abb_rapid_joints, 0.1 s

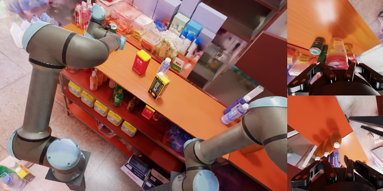R joints 7 -85 94 -88 -62 -112, 319 -744 1073, 44 23 -87, -46 89 0, 56. L joints 86 -53 80 -157 -81 -10, 858 422 969, 63 12 -77, -18 98 1, 74. Camera -169 152 1730, 59 -12 -79, 15 -95 26
T_ROB_R: MoveAbsJ [7.2,-85.3,93.5,-87.7,-61.9,-111.8], vmax, fine, tool0;
T_ROB_R: g_MoveTo 56.5;
T_ROB_L: MoveAbsJ [86.1,-52.7,80.0,-156.6,-81.1,-10.0], vmax, fine, tool0;
T_ROB_L: g_MoveTo 74.2;

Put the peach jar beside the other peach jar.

T_ROB_R: g_MoveTo 55.9;
T_ROB_L: MoveAbsJ [87.8,-48.8,77.7,-158.4,-82.4,-8.3], vmax, fine, tool0;
T_ROB_L: g_MoveTo 34.5;
